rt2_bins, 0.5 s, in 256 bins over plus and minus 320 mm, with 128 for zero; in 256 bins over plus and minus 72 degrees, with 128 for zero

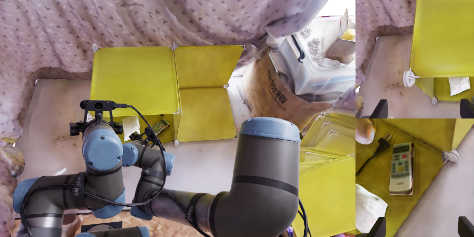R 394 75 149, 39 -19 -90, -78 -59 -22, 87. L 380 218 456, 57 29 -77, 8 -95 -30, 88. Camera 79 12 1113, 41 -9 -91, -10 -99 5

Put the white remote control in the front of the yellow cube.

1 128 128 128 128 128 128 0 128 128 128 128 128 128 0
